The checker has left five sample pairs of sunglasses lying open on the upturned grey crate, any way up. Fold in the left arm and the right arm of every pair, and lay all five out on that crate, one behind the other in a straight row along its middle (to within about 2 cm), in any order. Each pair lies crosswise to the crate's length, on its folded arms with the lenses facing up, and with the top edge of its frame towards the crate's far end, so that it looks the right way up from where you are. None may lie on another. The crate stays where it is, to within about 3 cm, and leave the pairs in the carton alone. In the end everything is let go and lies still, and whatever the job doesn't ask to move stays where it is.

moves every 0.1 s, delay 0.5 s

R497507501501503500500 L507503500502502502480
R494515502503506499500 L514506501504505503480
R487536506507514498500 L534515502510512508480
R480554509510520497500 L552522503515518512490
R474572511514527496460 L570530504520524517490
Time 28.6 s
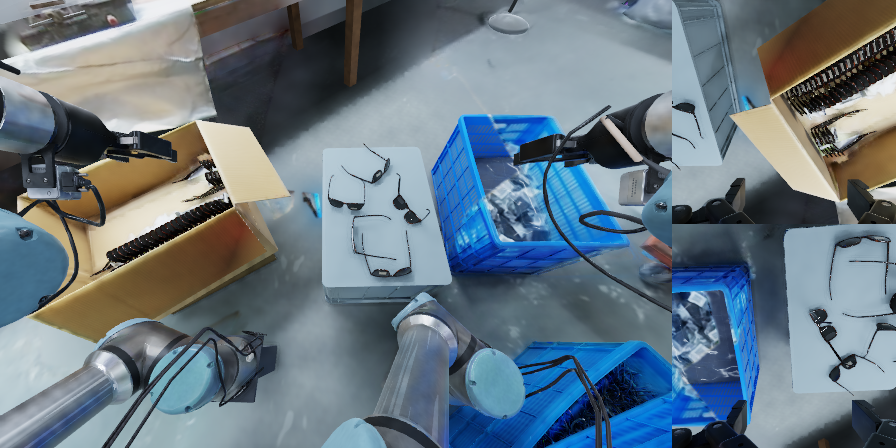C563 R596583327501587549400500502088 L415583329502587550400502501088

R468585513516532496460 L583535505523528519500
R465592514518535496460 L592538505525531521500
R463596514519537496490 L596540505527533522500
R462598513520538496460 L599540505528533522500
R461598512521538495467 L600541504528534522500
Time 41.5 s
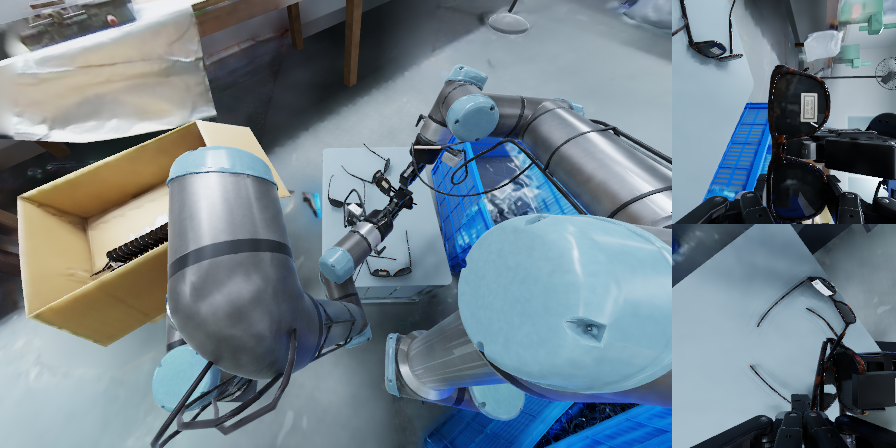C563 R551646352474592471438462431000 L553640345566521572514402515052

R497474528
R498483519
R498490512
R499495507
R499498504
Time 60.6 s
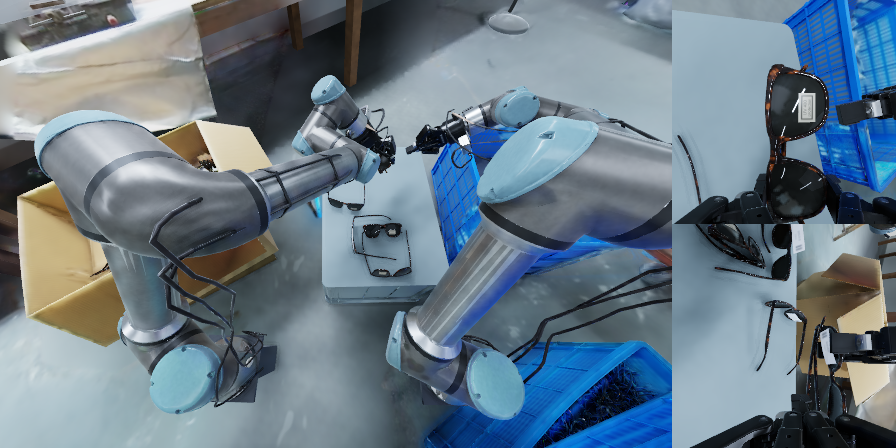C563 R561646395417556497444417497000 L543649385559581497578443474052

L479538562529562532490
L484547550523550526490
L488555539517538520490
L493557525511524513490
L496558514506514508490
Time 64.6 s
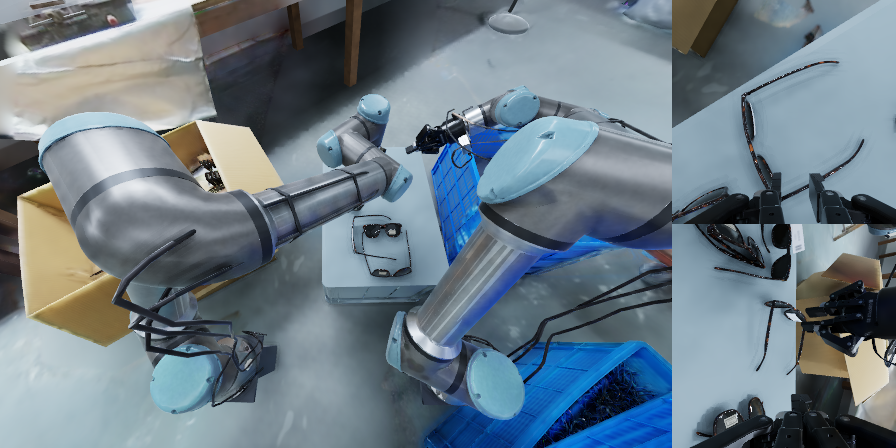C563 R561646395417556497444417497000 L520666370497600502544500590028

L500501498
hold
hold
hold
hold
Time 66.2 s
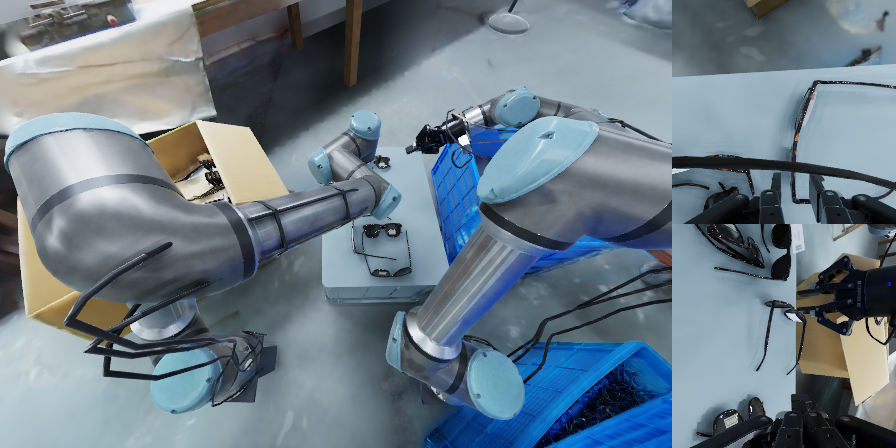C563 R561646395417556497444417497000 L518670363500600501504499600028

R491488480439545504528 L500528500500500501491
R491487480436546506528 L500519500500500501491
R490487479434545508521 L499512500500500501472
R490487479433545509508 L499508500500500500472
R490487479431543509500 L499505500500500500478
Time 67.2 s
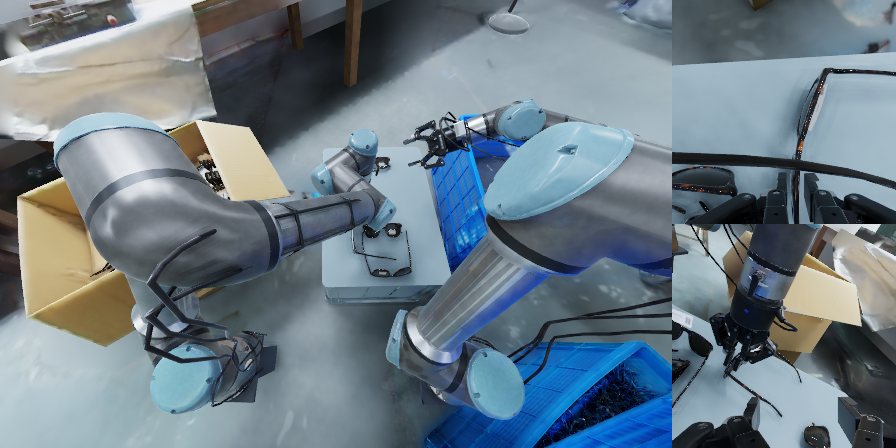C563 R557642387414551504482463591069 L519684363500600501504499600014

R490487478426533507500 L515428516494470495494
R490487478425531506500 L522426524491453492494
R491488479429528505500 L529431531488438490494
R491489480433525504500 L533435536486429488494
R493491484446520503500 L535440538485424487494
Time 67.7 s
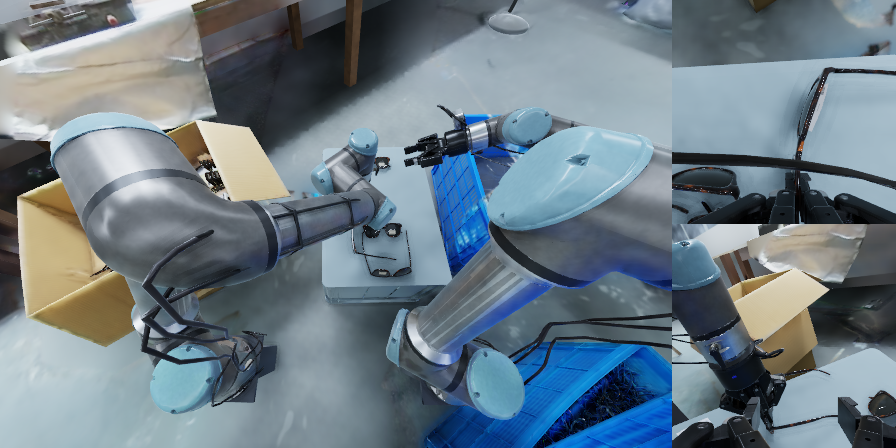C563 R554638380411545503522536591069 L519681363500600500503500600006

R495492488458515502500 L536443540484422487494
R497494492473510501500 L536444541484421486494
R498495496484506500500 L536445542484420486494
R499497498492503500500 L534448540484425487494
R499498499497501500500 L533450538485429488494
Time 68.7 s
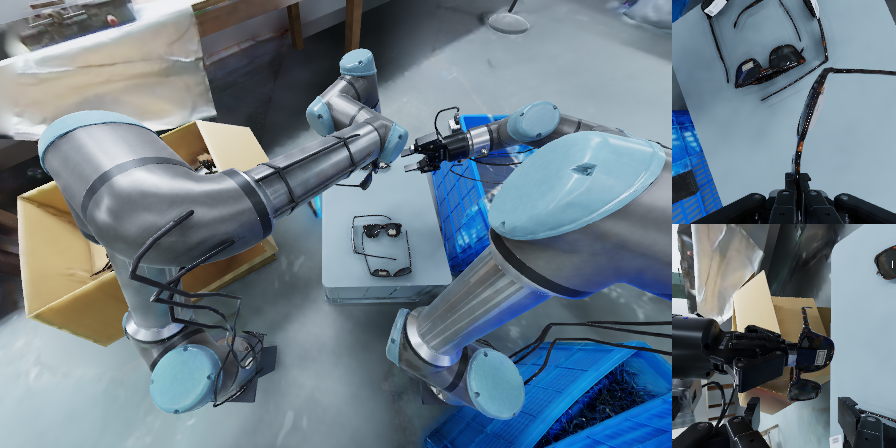C563 R550634372408539497539592502069 L536646382529595494408530527006

L502493503499496499494
L501495502
L501496501
L500497500
L500498500
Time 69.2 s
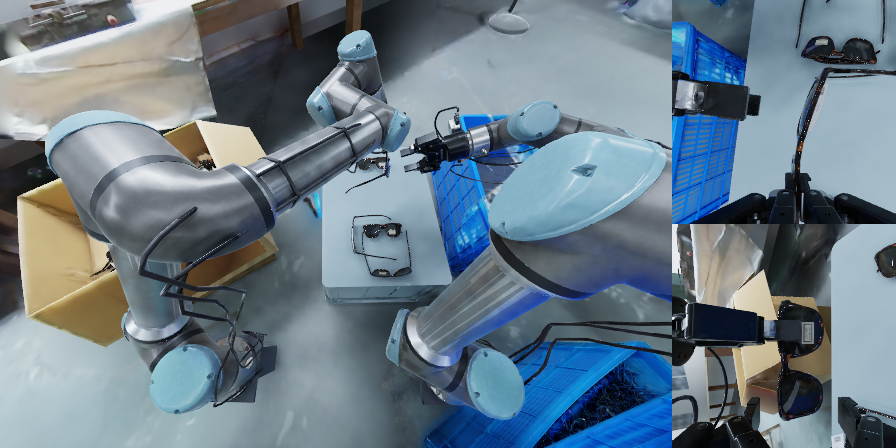C563 R550633371408539497539592501069 L542638388537593500408537484006

hold
hold
hold
hold
R494504500
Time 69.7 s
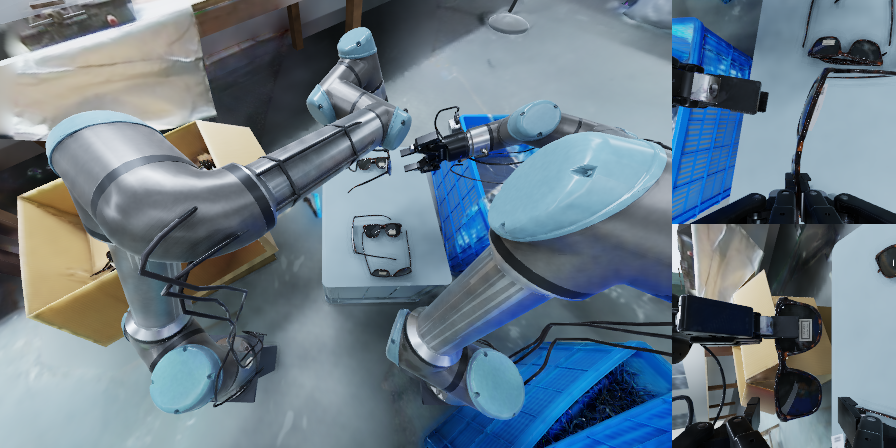C563 R550633371408539497539592502069 L542637389538593501409537481006

R487507499499501499500
R476512498
R467516497
R466515497
R469514497
R477509498
R485506499
R491503499500500500460
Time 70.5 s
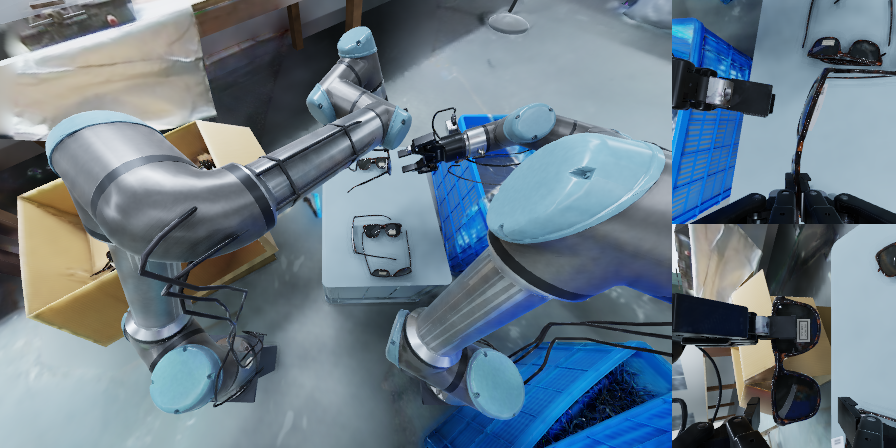C563 R548635371408540497540592501069 L542636389538593501409537481006

R495502499500500500460
R497501499500500500460
hold
R499500499500500501460 L500499500500500500516
R499500499500500501460 L500499500500500500516
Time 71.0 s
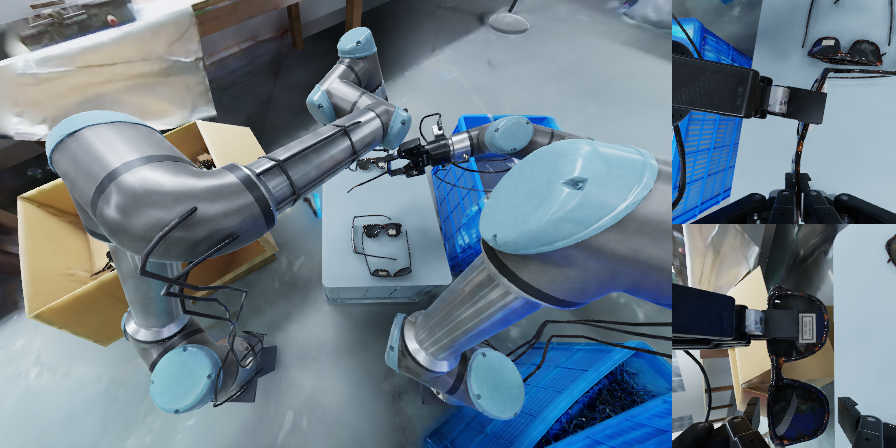C563 R540638371409540497540592501069 L542636389538593501409537481006

R500500499500500500460 L496490500500500500516
R500500499500500500460 L493481500500500500516
L481472507502501494511
L471466515503503489500
L461482532506507477500
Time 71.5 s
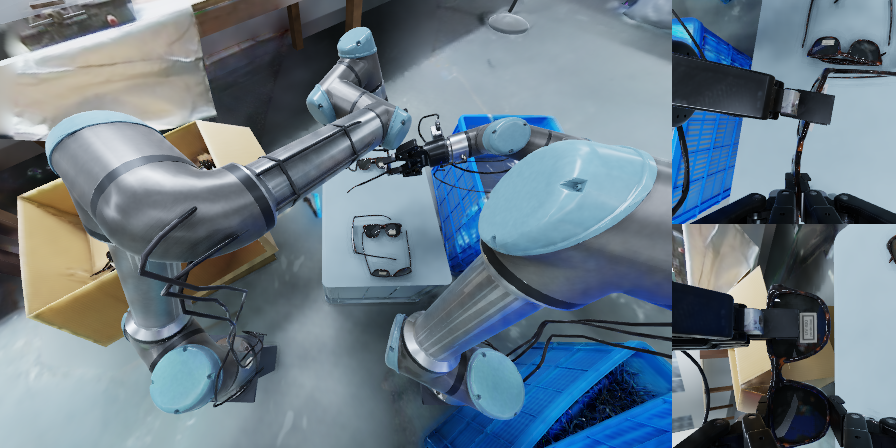C563 R539639371408540498540592501052 L542636389538593501409537481006

L454501547508511466500
L461522551509512464478
L469538550509512464478
L484544525507509474478
L498545502505506483490
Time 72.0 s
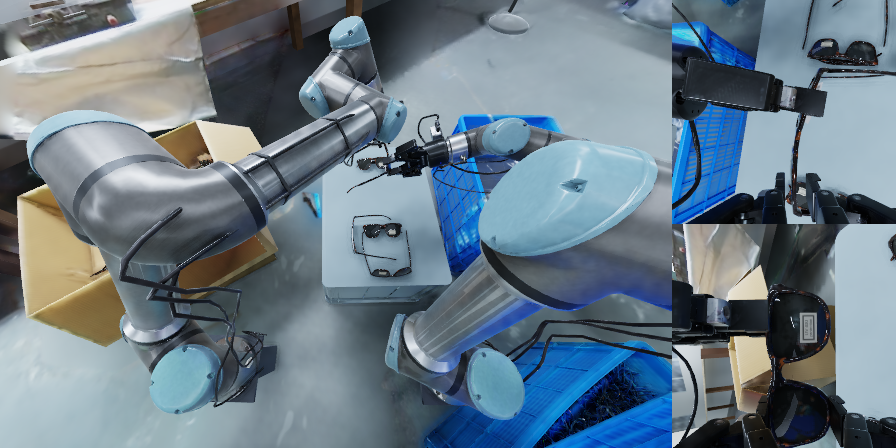C563 R538639370408540498540592501052 L538631391542591501411541482022

L504534472502503491487
L507524450501501496500
L513510440
L519497436
L521492447
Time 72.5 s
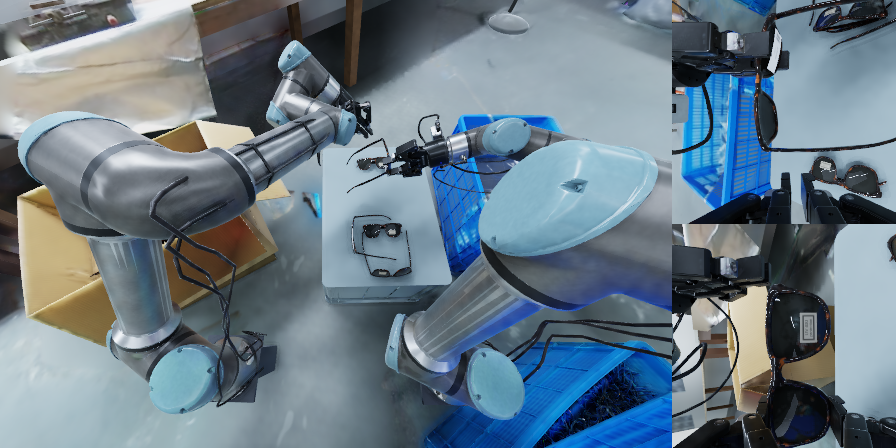C563 R539639370408540498540592501052 L529636403569572502428569496006

L521490459
L516492473
L511495484
L497494490
L485493493
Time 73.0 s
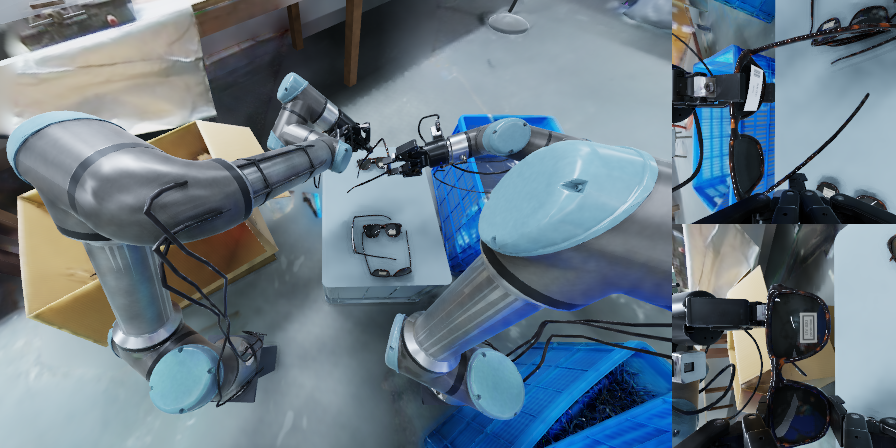C563 R539639370408540498540592501052 L532642391573568502432573498000

L473490478
L464487464
L468488442
L475490425
L488501423
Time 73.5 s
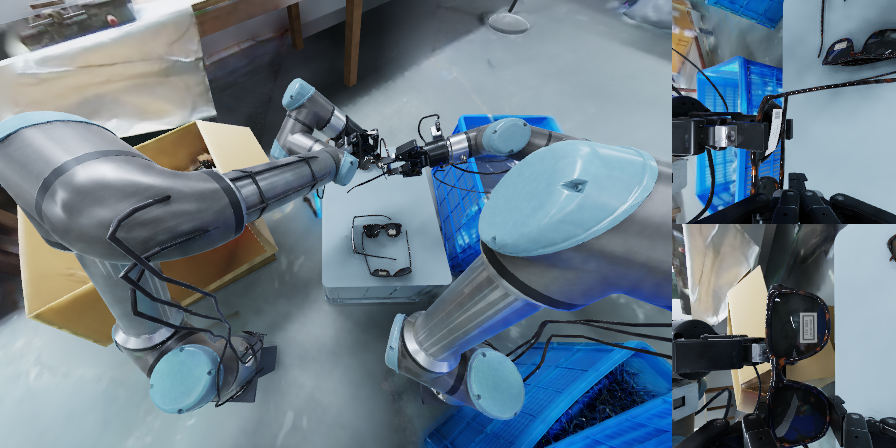C563 R539639370408540498540592501052 L536639382573568502432573498000

L499511427
L507522457
L513530487
L511525521
L508520547
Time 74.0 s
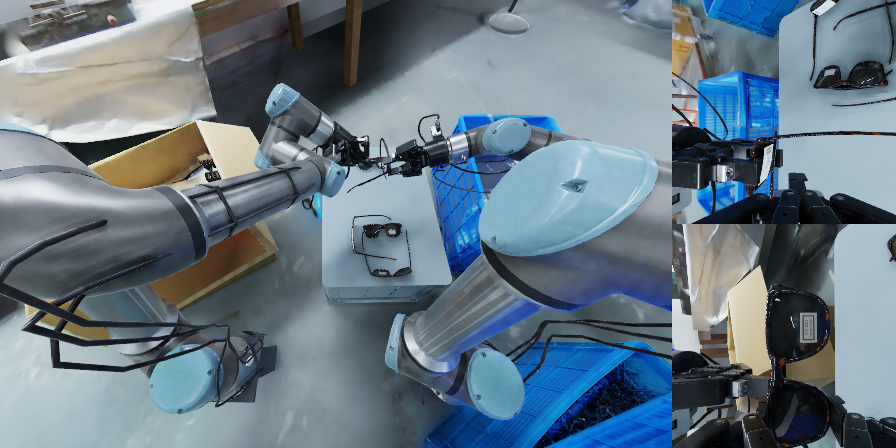C563 R539638370408540498540592501052 L528635369573568502432573498000

L510509561
L511501567
L513497557
L514495547
L510496531
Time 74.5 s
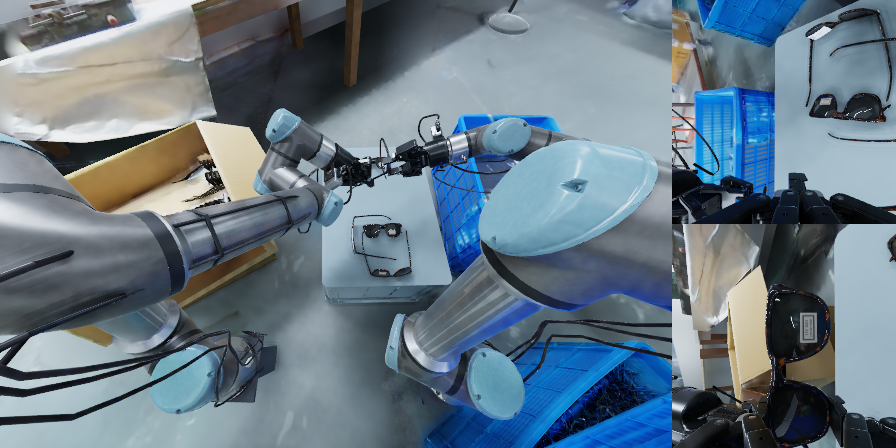C563 R539638370408540498540592501052 L530641358573568502432573498000

L506498520
L497497514
L490496512
L475489517
L463484522
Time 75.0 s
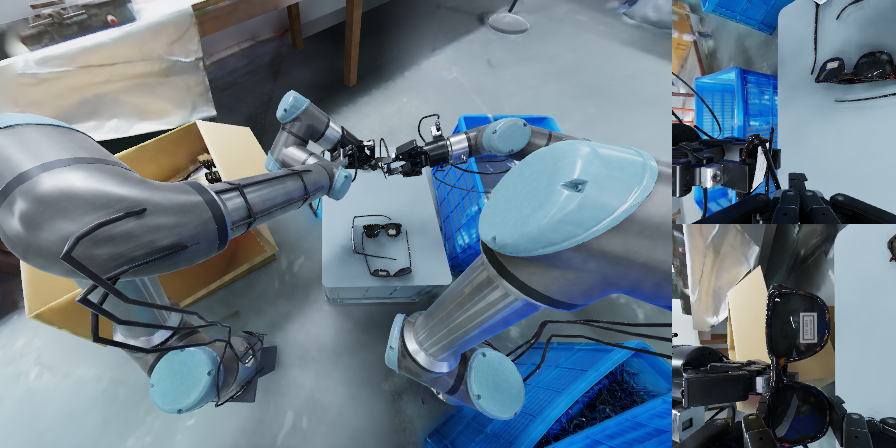C563 R539638370408540498540592501052 L533641375573568502432573498000

L457479526
L455475529
L462478525
L469482521
L479488515
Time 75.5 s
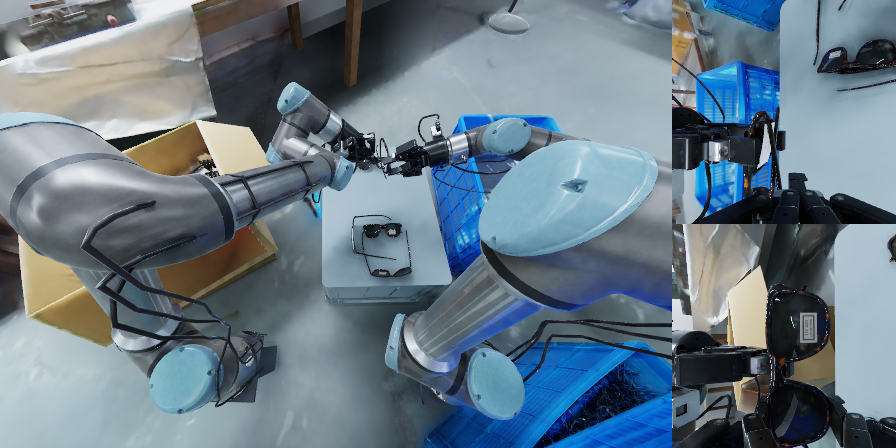C563 R539638370408540498540592501052 L532639380573568502432573498000

L487492510
L492496506
L495498504
L497499503
L498499502
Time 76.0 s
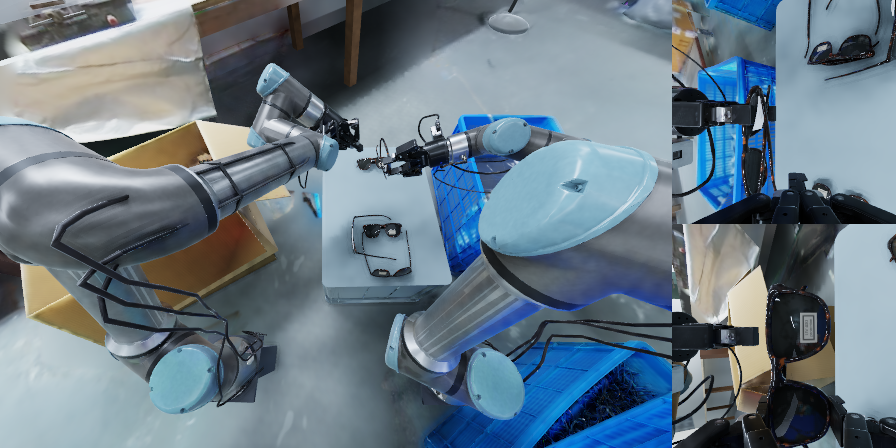C563 R539638370408540498540592501052 L521633386573568502432573498000

L498500502
hold
hold
hold
hold
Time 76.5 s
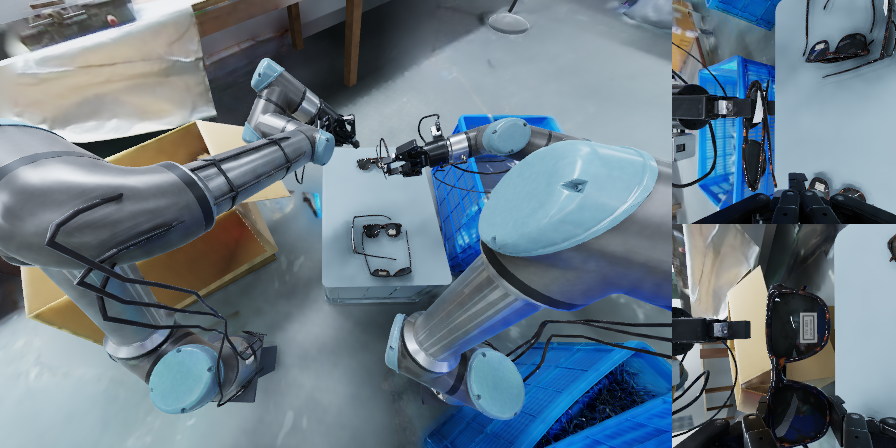C563 R539638370408540498540592501052 L519632388573568502432573498000

hold
hold
hold
hold
hold
R499503503497504498490 L491498499500500503500
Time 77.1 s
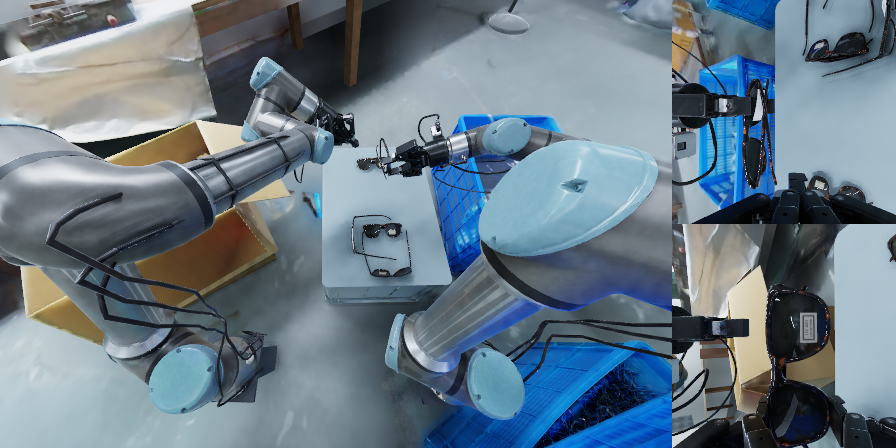C563 R539638370408540498540592501052 L518631389573568502432573498000

R498506505495509495490 L481496499500500506500
R496514512489520488490 L462493499500500512528
R495519517485528483490 L446488499500500517528
R495517516486527484490 L453489499500500515528
R494521519482535479490 L458489499500500514528
R494523521480539477490 L465491499500501511518
R495520518483534480490 L475492499500501508500
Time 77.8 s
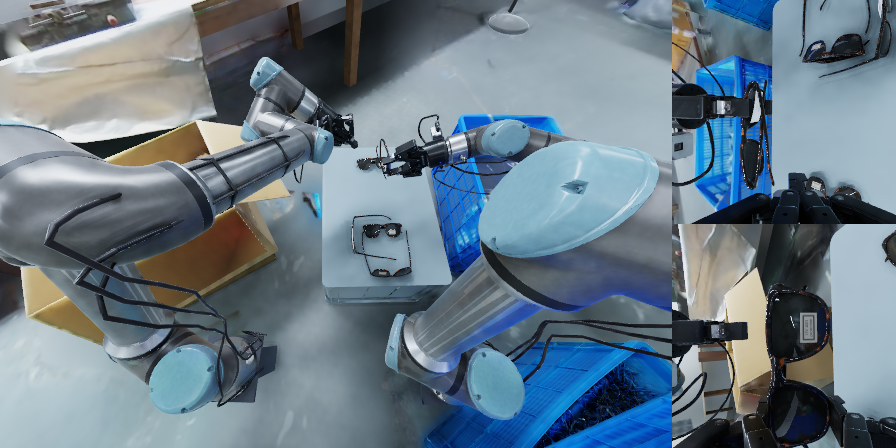C563 R539639371409542499542591498052 L516632388572570502430572498000

R495523522481540477490 L483494500500500505500
R495526525479545474490 L490495500
R494530527476551471490 L494496500
R494532529474554468490 L497497500
R494534531473557467490 L498497500
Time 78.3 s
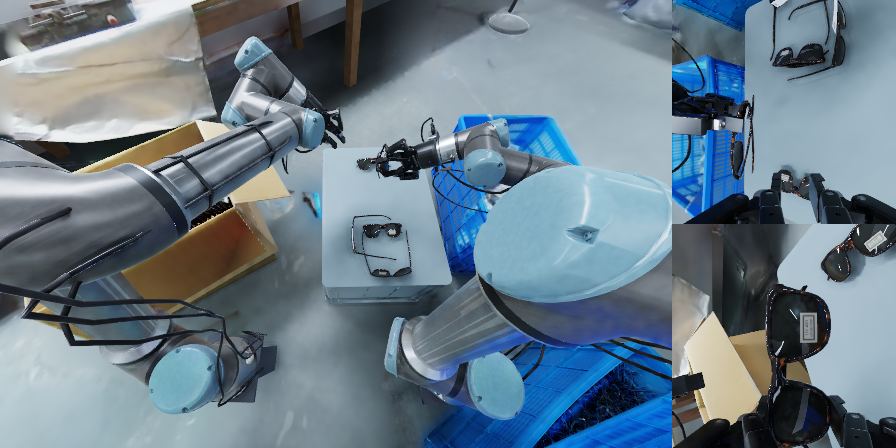C563 R537646376421560516554579469052 L504630388561579501421561498028

R494533532473558466490 L499497500
R494540530475555467490 L499498500
R494547527476551469490
R495553520482538476490
R496557513488526483490
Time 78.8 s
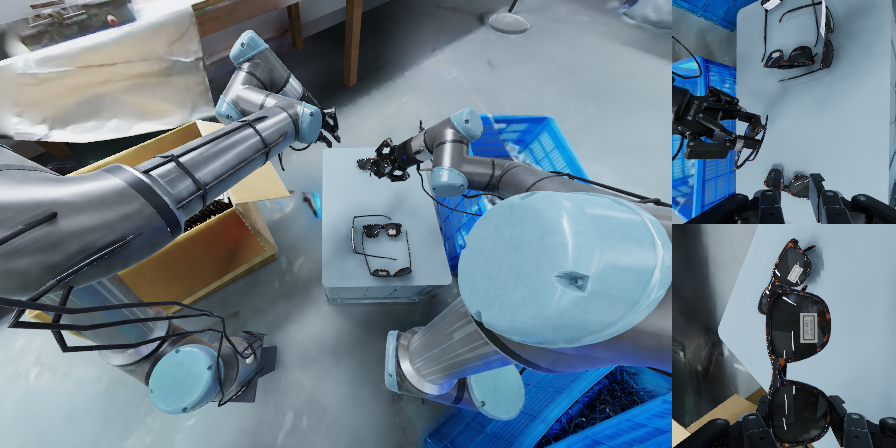C563 R535655382453584527549550429052 L501629388558581501419558497028

R498556507493515490490 L502503495502507500500
R499553504497508494490 L504505490504513500500
R500544502499504497490 L507511476510530501500
R500536502 L510516465514544501500
R500528500 L513521453519557502500
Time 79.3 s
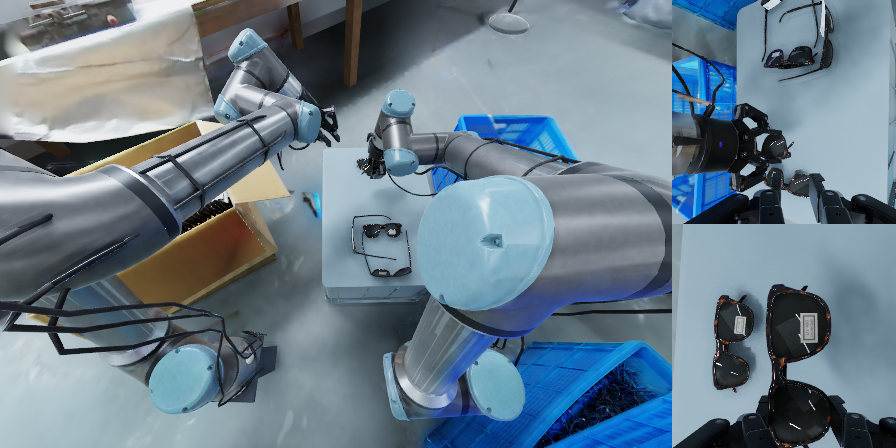C563 R533668391496599516513516402052 L500628388558581501419558497028

R500522500 L514525446521566502500
R500514499500500500514 L515527441523571502500
R500509499499500500511 L514528439523574502500
R500505499499500500511 L514528439524576502500
R500503499500500500511 L514528439524576502500
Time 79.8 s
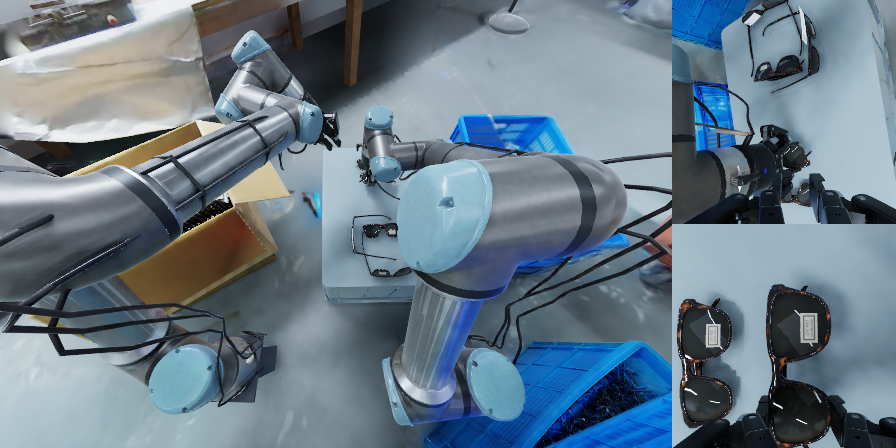C563 R533683392504599512504512401052 L501630383557582495420557519028

R500495500500500500511 L514528439524576503500
R500488500 L514528439524576503500
R500471500 L514529439524576503500
R500454500 L513529440524577503500
R506441493504493504500 L513529440524577503500
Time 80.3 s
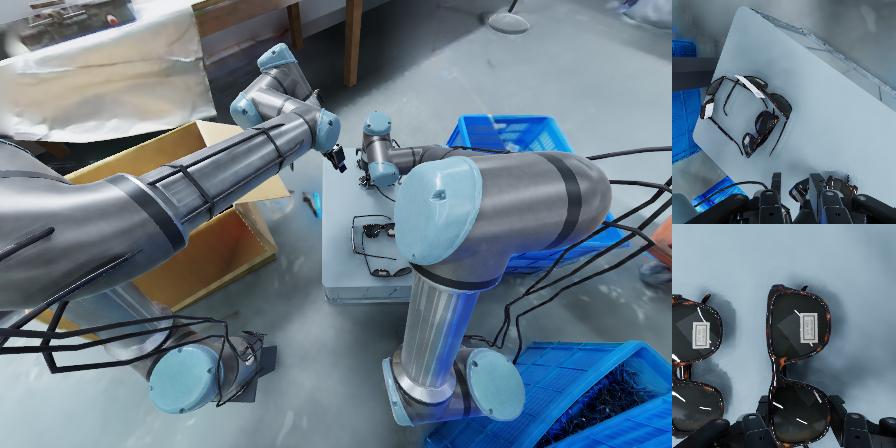C563 R533687392504599512504512401058 L506638367544587478456543579028

R511432485507486508500 L513528441524577503500
R522433470513473515500 L514528442524576503500
R530437456518463521500 L514528442524576503500
R537440446523454525500 L513532447522569503500
R540442440526449528500 L512537452520563503500
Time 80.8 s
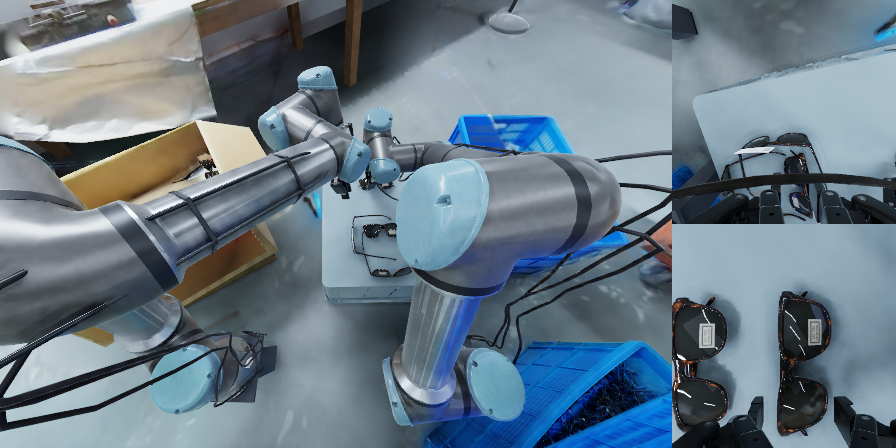C563 R533682392504599511504511401063 L510646349522594475528519594028

R541443436528447529500 L509536465515546502500
R542443434529446530500 L506534477510531501500
R541445435528447530500 L503524487505517501500
R533455448523458525500 L501516493503509500500
R533455448523458525500 L500510496501504500500
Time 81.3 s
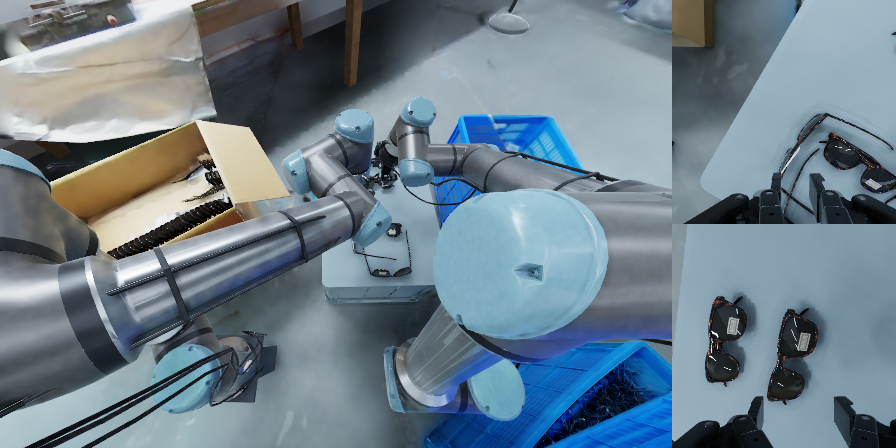C563 R540663383482596522529526408063 L515654331504599490587501549028

R527462459519467521500 L500506498
R529461457520465522500 L500504498
R523467467516473517500 L500503499
R527463461518469519500 L500503499
R526464461517469519500 L500502499
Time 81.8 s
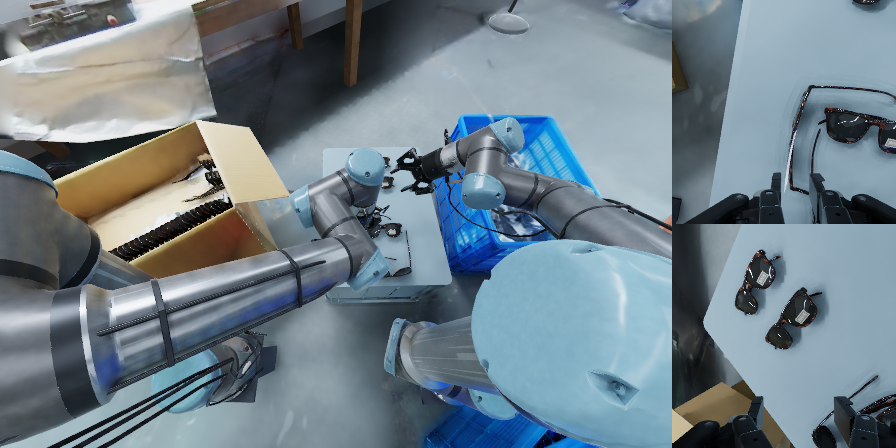C563 R551649365445580523557557441063 L517662325501600500598499519028

R527464460517468519500
R523470466514473516500
R519475472512478513500
R513483482508486509500
R508489489505492506500
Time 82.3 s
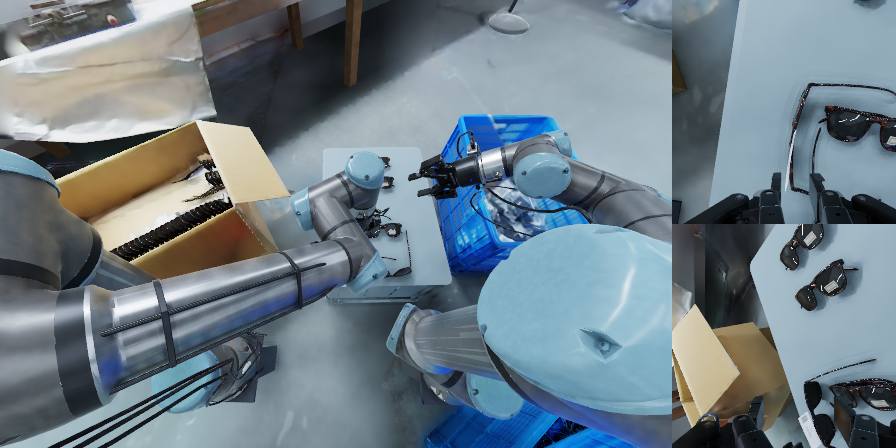C563 R559639353423563513558577473063 L517663324501600500598499518028

R505494494502496503500
R503497497
R502498499
hold
hold
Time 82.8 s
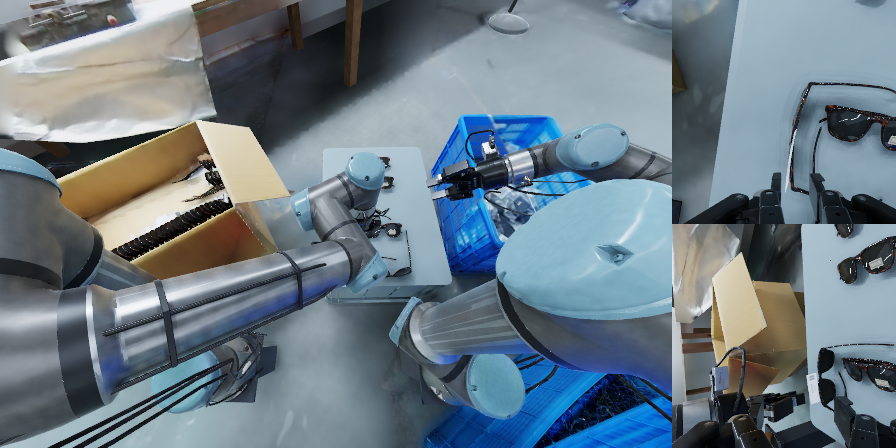C563 R565631343413549499549587499063 L517664324501600500598499517028

hold
hold
hold
hold
L500508501
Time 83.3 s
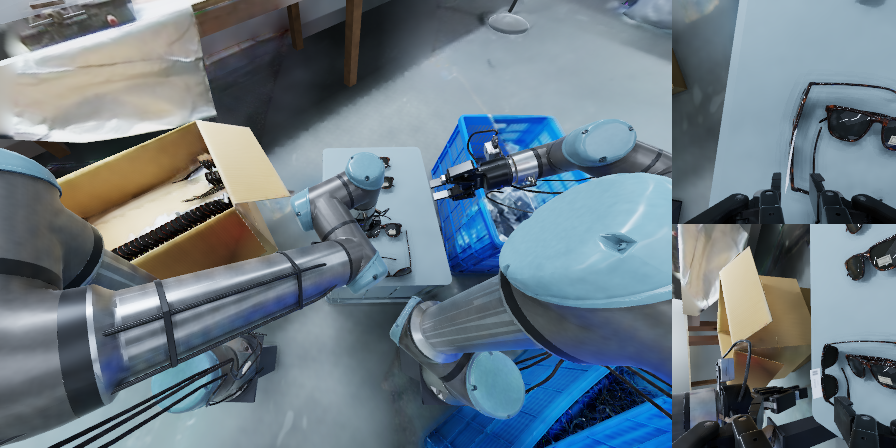C563 R566630342412547497547588501063 L517664324501600500598499518028

L500517501
L500530501
L499542500
L499549500
L499553499
L499548499
L499542499
L499530499500500501491
L499520499500500501491
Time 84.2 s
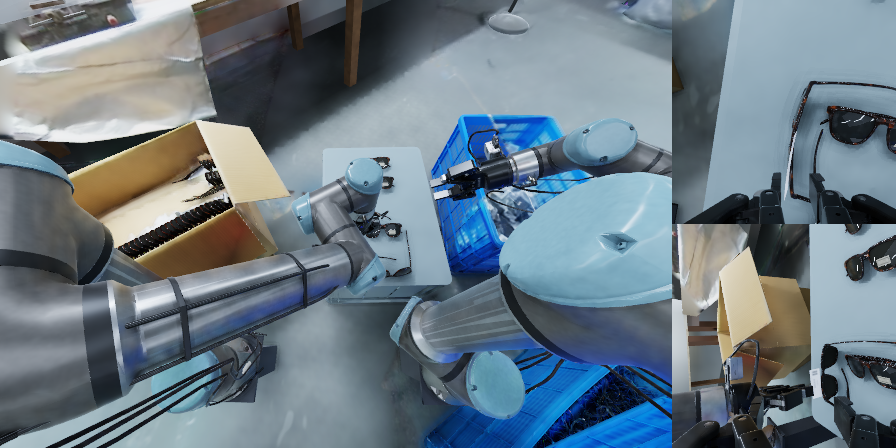C563 R567629342412547497547588501063 L517669324502600500598498518028

L499512499500500501472
L499508500500500501472
L499505500500500500478
L499504500500500500481
L499493500500500500490
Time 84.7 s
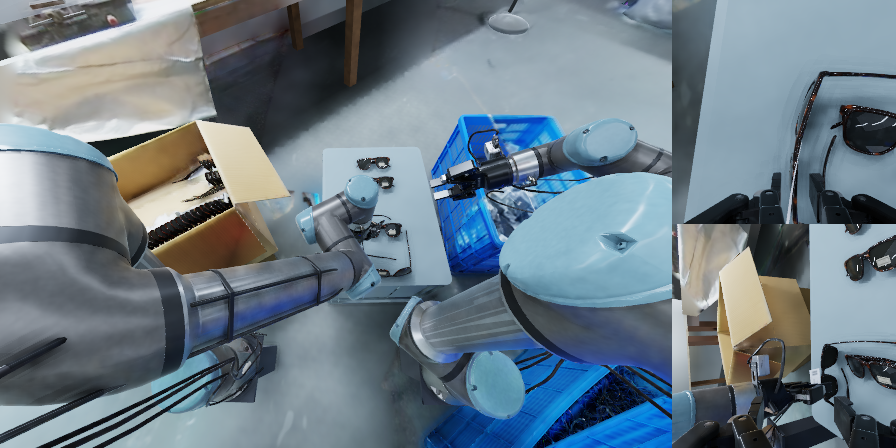C563 R566629342412547497547588501063 L517682324501600500598499518028

L499483499500500500494
L501461502501493500494
L504439505502486498494
L510436513504467495494
L515440520506450493494
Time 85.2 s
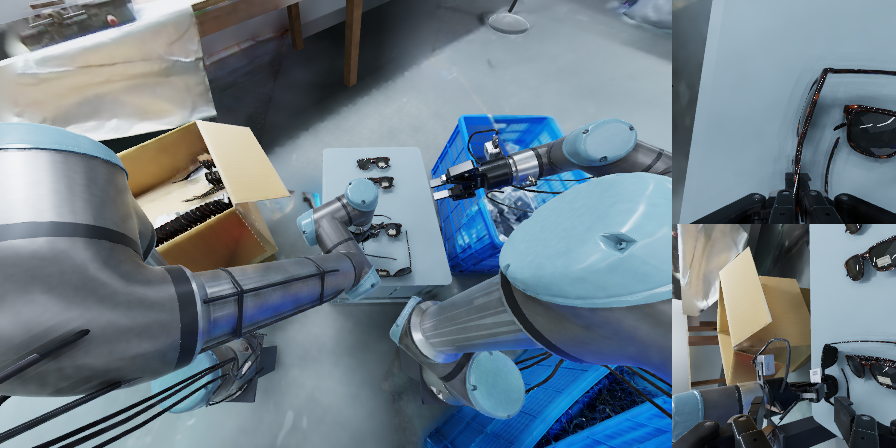C563 R566629342412547497547588501063 L517684324501600500598499518006

L518450525507436491494
L521457529507427489494
L522462531505423486494
L524464531502421483494
L525465532499421479494
